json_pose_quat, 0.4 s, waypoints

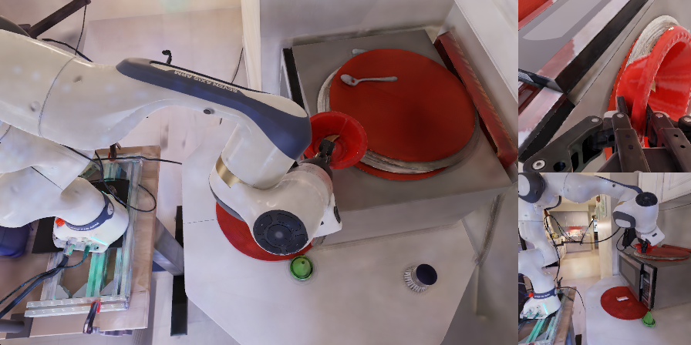R 620 -22 392, 37 66 -65, 33 56 76, 16. Camera 459 -368 1028, 3 46 -89, 100 -8 -1
{"arm": {"position": [0.620, -0.022, 0.392], "rotation": [0.103, 0.236, 0.878, 0.402], "gripper": 0.016}}

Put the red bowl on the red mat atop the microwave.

{"arm": {"position": [0.744, 0.062, 0.392], "rotation": [0.134, 0.297, 0.860, 0.392], "gripper": 0.015}}
